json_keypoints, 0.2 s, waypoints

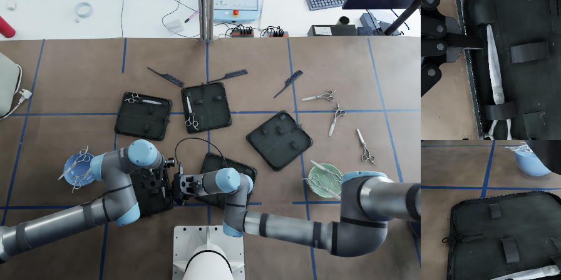R 251 157 20, -5 76 -65, 100 5 -1, 0. L 355 194 19, 6 1 -100, -7 100 1, 67. Camera 149 1 1041, 29 -1 -96, -3 -100 1
{"right": {"points": [256.8, 66.2, 98.3, 240.8, 156.5, 20.3, 260.8, 157.6, 20.1]}, "left": {"points": [348.3, 192.9, 138.8, 352.5, 237.7, 19.3, 358.3, 150.9, 18.6]}}

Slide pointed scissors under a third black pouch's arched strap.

{"right": {"points": [258.1, 65.4, 104.4, 242.6, 154.9, 25.3, 262.6, 155.9, 25.1]}, "left": {"points": [349.6, 193.5, 143.9, 353.6, 238.8, 24.6, 359.5, 152.0, 23.6]}}
